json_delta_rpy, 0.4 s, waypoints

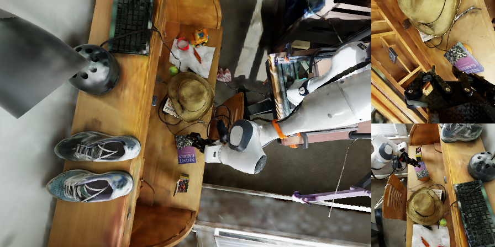R 698 192 211, 61 -26 -75, -41 70 -58, 55. Camera 718 148 944, -1 -6 -100, -99 12 0

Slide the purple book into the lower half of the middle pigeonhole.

{"arm": {"position": {"x": -31.6, "y": 104.5, "z": -73.8}, "rotation": {"roll": -32.8, "pitch": -14.9, "yaw": 10.2}}}
